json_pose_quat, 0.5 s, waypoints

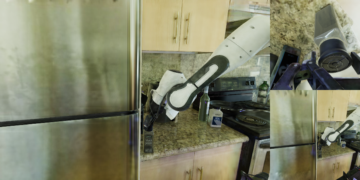R 464 325 153, 31 21 -93, -58 81 -1, 64. Camera -160 664 513, 90 -37 -21, -38 -92 0
{"arm": {"position": [0.464, 0.325, 0.153], "rotation": [0.182, -0.301, 0.935, 0.054], "gripper": 0.064}}

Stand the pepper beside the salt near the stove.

{"arm": {"position": [0.465, 0.324, 0.150], "rotation": [0.184, -0.300, 0.934, 0.056], "gripper": 0.009}}
